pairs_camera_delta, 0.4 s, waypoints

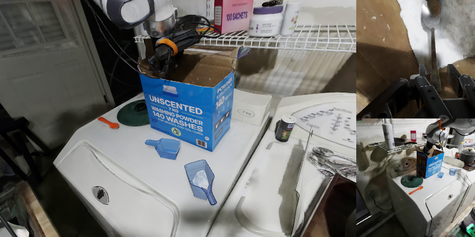R -33 -176 661, 11 53 84, -85 48 -20, 30. Camera 442, -9 -82 -57

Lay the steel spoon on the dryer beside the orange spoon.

position x=-2 y=+3 z=-1 rotation rx=+0.5 ry=+1.0 rz=+0.0
